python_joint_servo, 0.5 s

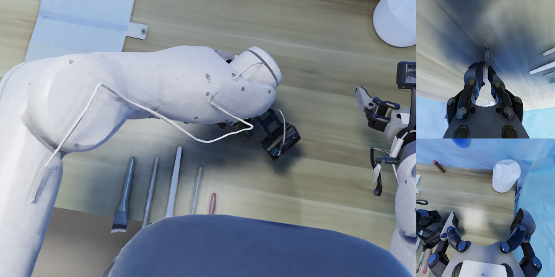R joints -89 -80 93 -126 -76 -4 63, 455 -239 205, 80 14 -58, 16 -99 -2, 121. L joints -5 -95 45 -65 37 -41 -24, 400 11 26, 0 0 -100, -79 61 0, 5. Camera 188 26 1030, 16 3 -99, 18 -98 0
right.servo_j([-1.558, -1.392, 1.625, -2.207, -1.320, -0.066, 1.107])
right.gripper.move(0.121)
left.servo_j([-0.089, -1.655, 0.790, -1.131, 0.645, -0.719, -0.414])
left.gripper.move(0.005)

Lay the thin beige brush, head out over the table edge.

left.servo_j([-0.162, -1.626, 0.768, -1.210, 0.601, -0.729, -0.446])
left.gripper.move(0.000)
